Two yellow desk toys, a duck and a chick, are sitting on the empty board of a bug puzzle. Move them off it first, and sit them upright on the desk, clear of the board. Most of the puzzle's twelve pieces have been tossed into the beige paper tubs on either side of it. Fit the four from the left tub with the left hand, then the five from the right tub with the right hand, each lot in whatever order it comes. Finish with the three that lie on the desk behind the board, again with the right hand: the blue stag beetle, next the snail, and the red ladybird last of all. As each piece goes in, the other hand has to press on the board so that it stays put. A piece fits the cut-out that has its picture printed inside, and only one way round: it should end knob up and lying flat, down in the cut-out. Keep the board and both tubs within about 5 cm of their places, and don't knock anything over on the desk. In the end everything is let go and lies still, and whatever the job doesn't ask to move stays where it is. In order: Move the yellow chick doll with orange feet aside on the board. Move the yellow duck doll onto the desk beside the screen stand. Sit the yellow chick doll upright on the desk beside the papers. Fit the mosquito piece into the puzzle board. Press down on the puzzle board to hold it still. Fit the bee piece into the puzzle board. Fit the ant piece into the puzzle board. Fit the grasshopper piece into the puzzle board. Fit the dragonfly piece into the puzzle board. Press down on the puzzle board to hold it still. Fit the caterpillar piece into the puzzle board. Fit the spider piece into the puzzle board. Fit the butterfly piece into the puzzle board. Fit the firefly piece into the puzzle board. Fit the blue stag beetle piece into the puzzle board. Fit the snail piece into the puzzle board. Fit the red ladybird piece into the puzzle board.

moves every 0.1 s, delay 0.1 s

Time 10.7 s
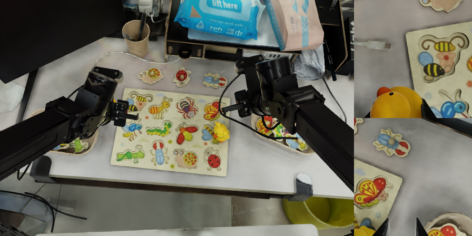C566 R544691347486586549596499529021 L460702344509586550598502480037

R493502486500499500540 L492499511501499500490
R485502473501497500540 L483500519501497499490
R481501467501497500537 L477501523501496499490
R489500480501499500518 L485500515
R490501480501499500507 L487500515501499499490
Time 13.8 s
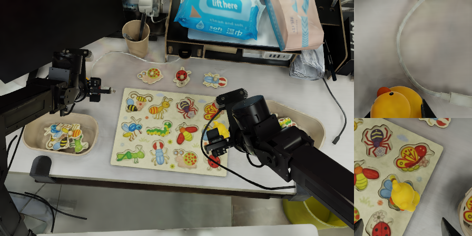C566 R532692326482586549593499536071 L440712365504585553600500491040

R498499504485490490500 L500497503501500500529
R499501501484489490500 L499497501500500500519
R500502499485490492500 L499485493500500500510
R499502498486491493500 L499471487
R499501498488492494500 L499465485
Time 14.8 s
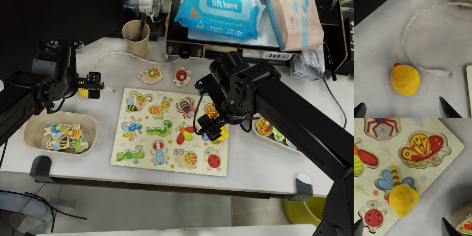C566 R530696331495599512582498557071 L439693358505584554600500491072

R498531499 L499500497
R497529501
R497528501
R498518500
R499507500
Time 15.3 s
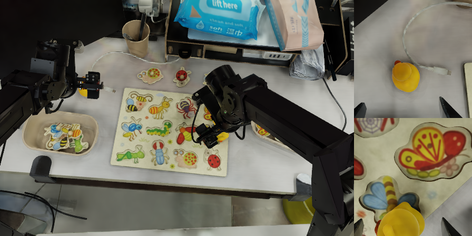C566 R530710331496599509581498558071 L439692357505585553600500491072

hold
R500501498499499501487
R500501497499499500487
R501500497499499500468
R501500498499499500474
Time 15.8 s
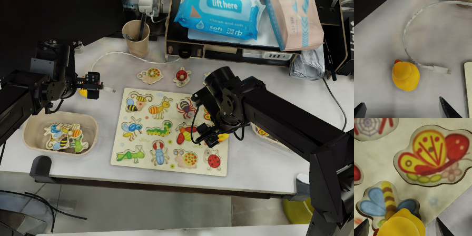C566 R530711332495599510581498558054 L439692357505585553600500491072

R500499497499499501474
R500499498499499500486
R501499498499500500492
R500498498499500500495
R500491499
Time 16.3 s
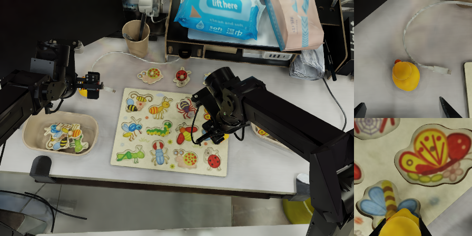C566 R530711331495599510581498559026 L439692357505585553600500491072

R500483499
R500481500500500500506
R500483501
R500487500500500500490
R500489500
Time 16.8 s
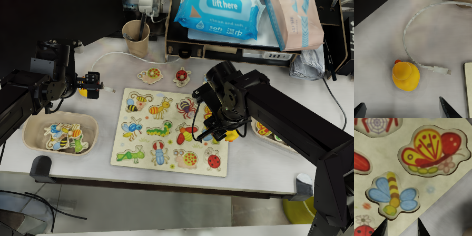C566 R530705331495600508581499559023 L439692357505585553600500491072

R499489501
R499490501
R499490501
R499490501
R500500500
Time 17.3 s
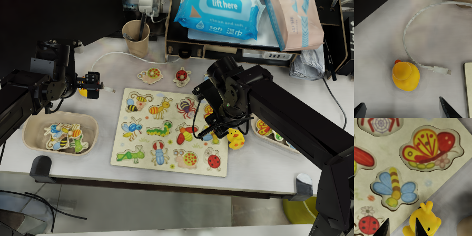C566 R530701331496600508581499559020 L439692357505585553600500491072

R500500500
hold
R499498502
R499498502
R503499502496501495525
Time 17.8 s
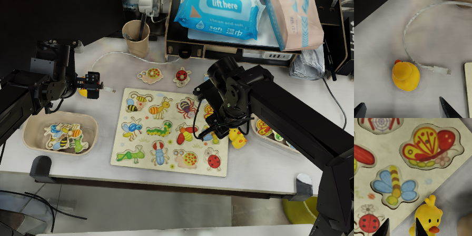C566 R530701330496600508581499559020 L439692357505585553600500491072

R507500502491503491525
R512504499487504487514
R515506496486505485500
R511504497491503490500
R510503497493503491500
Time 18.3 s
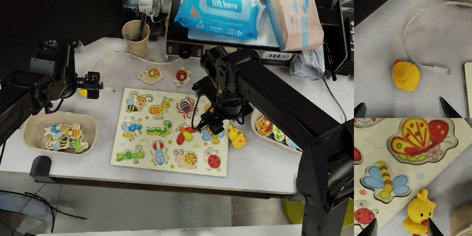C566 R533701331508599494582497556044 L439692357505585553600500491072

R510502498492503489500
R509503498492503489500
R511503496491503489500
R511502497491503488500
R510503497492503489500
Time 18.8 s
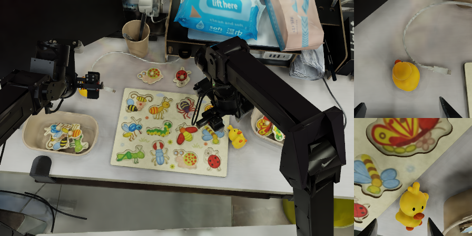C566 R536702332521596482584492554044 L439692357505585553600500491072

R508502496495502493500
R505500497497501497500
R504500499
R503501499
R502502498
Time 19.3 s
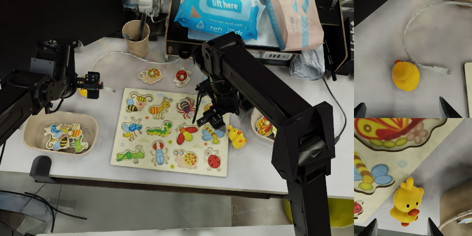C566 R537702331526594476584490553044 L439692357505585553600500491072

R502501499
hold
hold
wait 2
R504509495497499497500
R508517491494498495500
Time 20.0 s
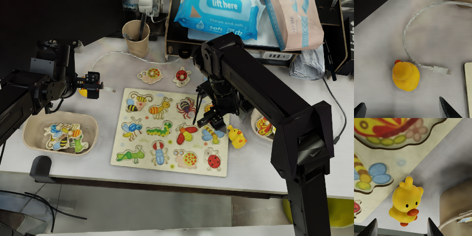C566 R538702331527593475584490553044 L439692357505585553600500491072

R510522489492498494500
R510520490493498495500
R508516493495498496500
R506513495496499497500
R503508498
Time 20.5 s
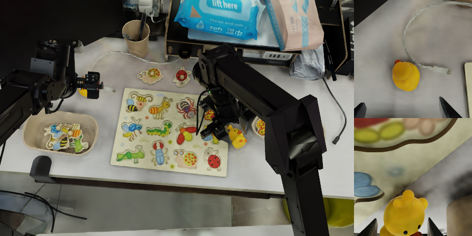C566 R542711326535587466582488555044 L439692357505585553600500491072

R501503499
R501501500500500500496
hold
hold
hold
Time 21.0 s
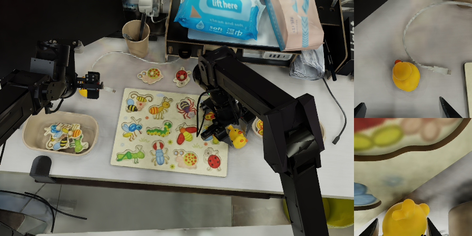C566 R543712326536586465582488555041 L439692357505585553600500491072

hold
hold
R500500500500499500491
R500499500500499500491
R499500500499500501495
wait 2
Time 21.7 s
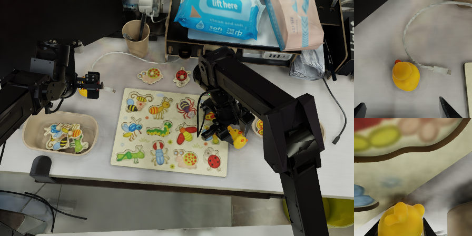C566 R543712326536586465582488556033 L439692357505585553600500491072

hold
R500500499500500500488
R500500499500500500488
R499500499500500500492
R500500499500500500493
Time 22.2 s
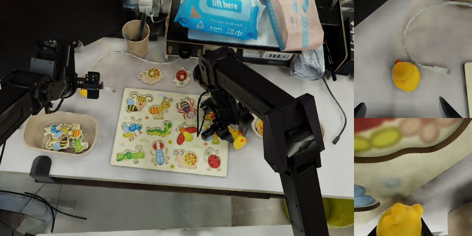C566 R543712326536586465582489556028 L439692357505585553600500491072

R500499499500500500494
R500499500500500500494
R500500500500500500504
hold
R498495502502500501500
R496491504503500502500
R493484506506499504500
R492480509507499505500
R491478511508499506500
R491479511508499506500
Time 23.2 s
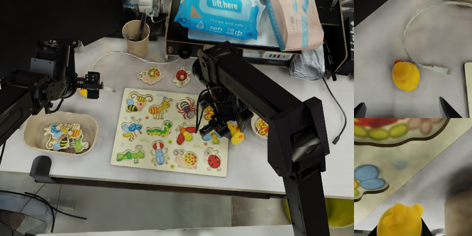C566 R540707328532590470582489556028 L439692357505585553600500491072

R494486507506499504500
R497493504503499501500
R499498503
R500499503
R500500502
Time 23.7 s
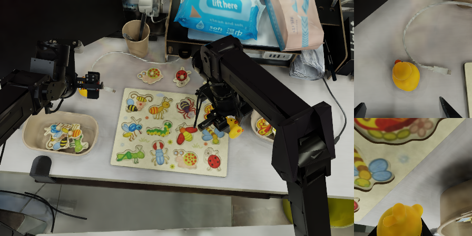C566 R538702330528593476582489556028 L439692357505585553600500491072

R500500502
R500500502
hold
hold
hold
hold
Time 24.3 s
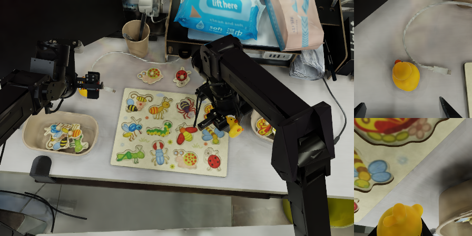C566 R538702330529593476582489556028 L439692357505585553600500491072

hold
R512484503505501503500
R523468505510502507500
R532465509513503508500
R533474510513503508500
R530483508511502507500
R531488509511501507500
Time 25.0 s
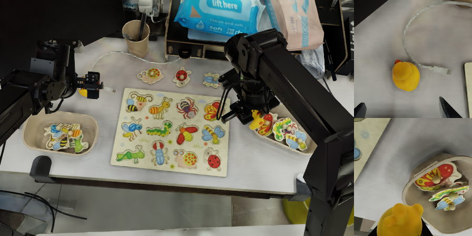C566 R551691332520597489586488550028 L439692357505585553600500491072

R533493510510501507500
R534496510510501507500
R523497508508500506500
R522496509509500506500
R527496510509500507500
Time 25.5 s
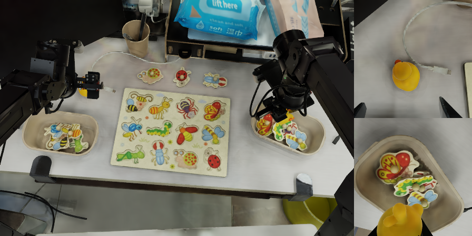C566 R566688334512599501588489546028 L439692357505585553600500491072

R535495511510502507500
R524496509508500506500
R522496509509500506500
R527496509510500507500
R535494511511501507500
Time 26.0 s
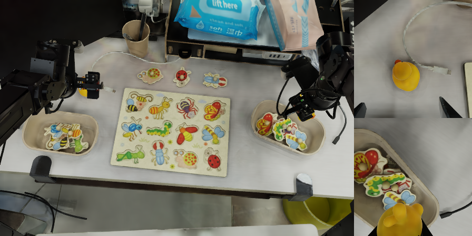C566 R580687336504599512590491542028 L439692357505585553600500491072

R524495510509500506500
R522495510509499506500
R527494510510500507500
R534493510511501507500
R524494509509500505500
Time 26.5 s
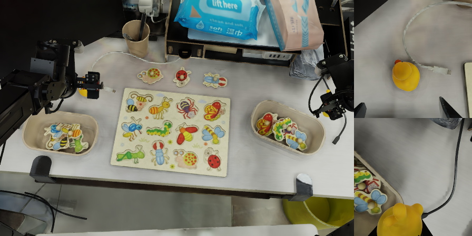C566 R596685338496597524593495537028 L439692357505585553600500491072

R518495510508499505500
R516496510507499505500
R518496509507499504500
R514496509507499504500
R510495508506499503500
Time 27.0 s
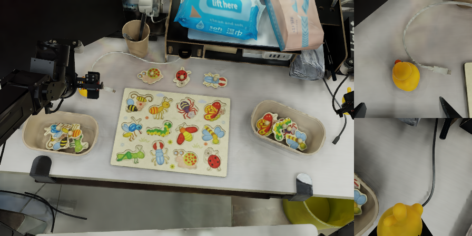C566 R606684340491595531593498536028 L439692357505585553600500491072

R508496508505499503500
R507496507505499502500
R507497506505500502500
R507496506505500502500
R507496507505500503500
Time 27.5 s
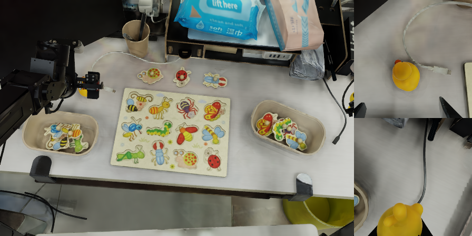C566 R610684341488593535594499535028 L439692357505585553600500491072

R505496506504499502500
R502497505503499501500
R500497505503499501500
R499498504503499501500
R499497504503499501500
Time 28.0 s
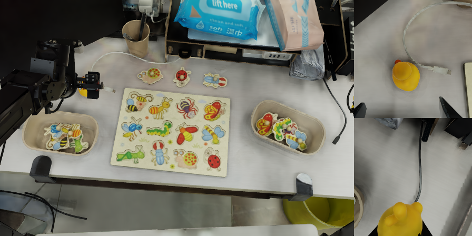C566 R612684341487592536594499535026 L439692357505585553600500491072

R500497504
R500498503
R500498503
R500499502
hold
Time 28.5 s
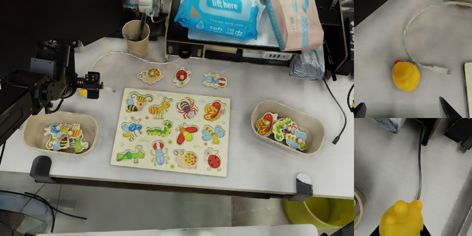C566 R611683342486592538593499536025 L439692357505585553600500491072

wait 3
R495506509506503504500
R490512517513506508500
R488515523516508511500
R488512526518508511500
R488511527518508511500
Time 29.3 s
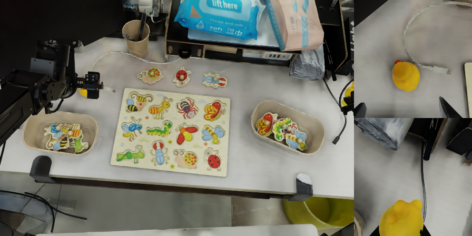C566 R608689348481584552595504529025 L439692357505585553600500491072

R488510527518508512500
R489510527519507513500
R489512527518507513500
R491518523515505511500
R493518518513504508500
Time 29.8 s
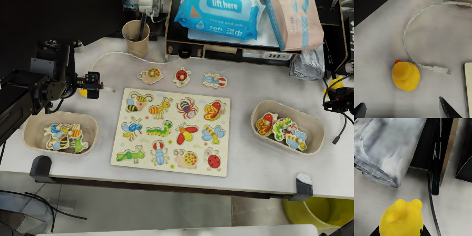C566 R603697358474562574597515521025 L439692357505585553600500491072

R495516513510503506500
R498512510507502503500
R499511507505501502500
R499510503504501501500
R499509502503501501500
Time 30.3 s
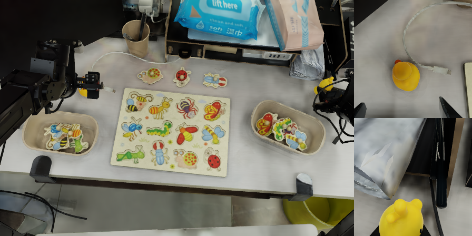C566 R601705363473552581596519520025 L439692357505585553600500491072

R499507503
R499506502
R499507501
R500508500
R500508500
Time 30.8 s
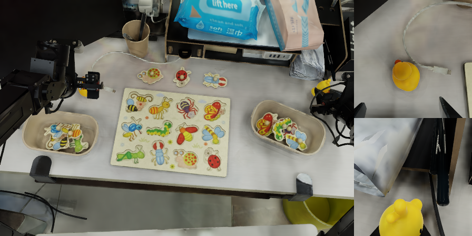C566 R601708364473550583596519520025 L439692357505585553600500491072

R500505500
R500502500
hold
hold
R499501499501501501514
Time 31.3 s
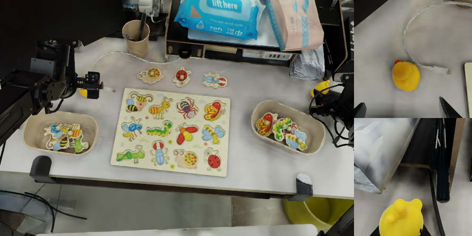C566 R601709364473550583596519520025 L439692357505585553600500491072

R499500499
R497499500
R496498500500500500495
R496498499
R497497499500500499504
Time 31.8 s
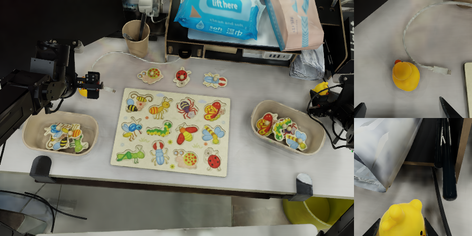C566 R600710363473549583596520520035 L439692357505585553600500491072

R499497499500501499508
R500498500500501499505
R503498500500501499514
R504497501500501499513
R505489496499500498508
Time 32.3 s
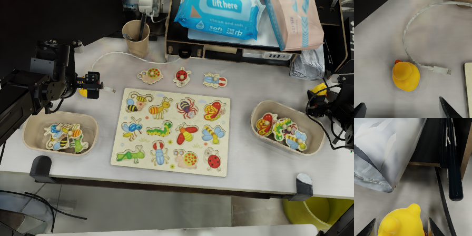C566 R599709363473549583596520520048 L439692357505585553600500491072

R505481491497500497500
R505475487494500495500
R504476484491500493500
R502480482487502491500
R501484482484503490500
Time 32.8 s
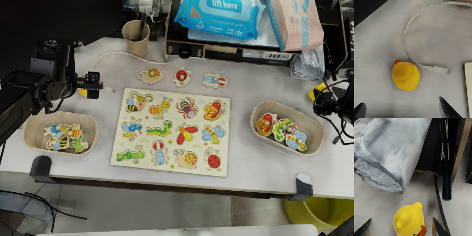C566 R600699359476557579597515519053 L439692357505585553600500491072

R500487482482503489500
R499487481482503488500
R499487480482503488500
R500486481482503489500
R501492486488502493500
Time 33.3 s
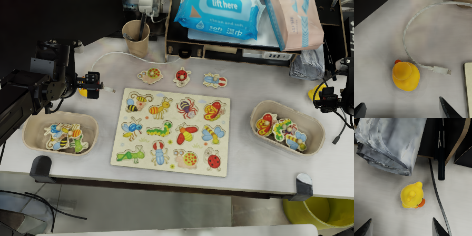C566 R599691352490578562599503513053 L439692357505585553600500491072

R501498491494501496500
R501501495497500498500
R502499498
R502498499
R502498499
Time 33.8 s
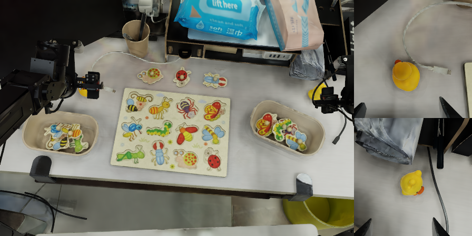C566 R599690350493583556599500512053 L439692357505585553600500491072

hold
hold
hold
hold
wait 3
R486500494497501500460 L497501494495500500460
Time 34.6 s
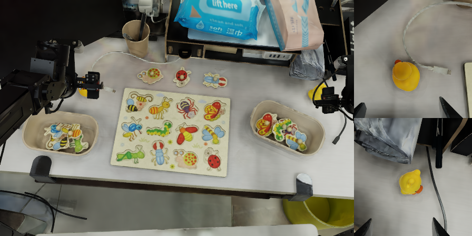C566 R599690349494583555599499512053 L439692357505585553600500491072

R472501488493501500460 L494503489489499500460
R466502484491501501460 L492505486486499500467
R468505482490503501479 L492508483485499499487
R467505481490504500500 L493508481485499499500
R467505482490504500500 L494507482485499499500
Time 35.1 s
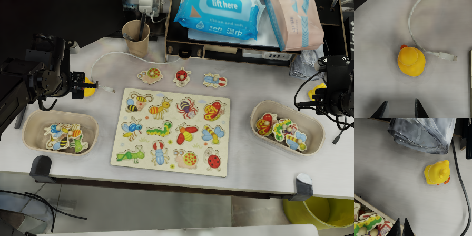C566 R586689345495588547599499512000 L436692353503592540600500493026

R468506482489504500500 L494507482485499499500
R468506482489504500500 L493508481484499499500
R469504484491503500500 L493507482484499499500
R469506483491504500500 L493507481484499499500
R469508483490504500500 L493506481484499499500
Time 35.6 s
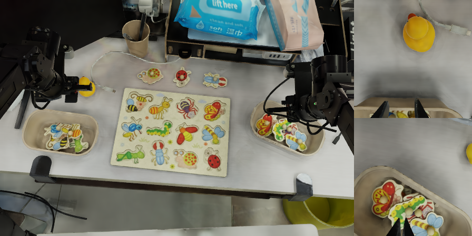C566 R570690338496594534599501510000 L432694347502598519600499496026

R470510484490504500500 L494506481485500499500
R470513484490504499500 L494506481485500499500
R469514483490504498500 L494505480484499500500
R470515484491504499500 L494505480484499500500
R472515484491504499500 L493505480484499500500
